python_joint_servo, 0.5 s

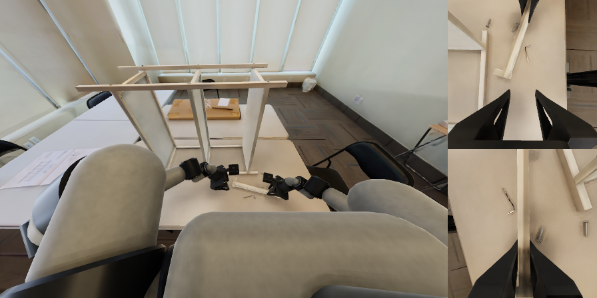R joints 22 64 -9 -135 -7 34 -52, 362 -173 52, 11 45 -89, 96 -28 -2, 16. L joints -11 58 -45 -133 -6 39 -48, 369 48 121, 0 -52 -85, -100 -3 1, 46. Torso joints 699. Base. Camera 65 60 678, 70 1 -71, 0 -100 0
right.servo_j([0.383, 1.115, -0.151, -2.356, -0.126, 0.587, -0.911])
right.gripper.move(0.016)
left.servo_j([-0.191, 1.005, -0.789, -2.316, -0.096, 0.676, -0.845])
left.gripper.move(0.046)
torso.move(0.699)
base.move(0.000, 0.000, 0.000)

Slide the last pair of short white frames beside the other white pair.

right.servo_j([0.126, 0.921, -0.504, -2.250, -0.408, 0.523, -1.066])
right.gripper.move(0.000)
left.servo_j([-0.249, 0.982, -0.849, -2.296, -0.109, 0.682, -0.849])
base.move(0.000, 0.000, 0.001)
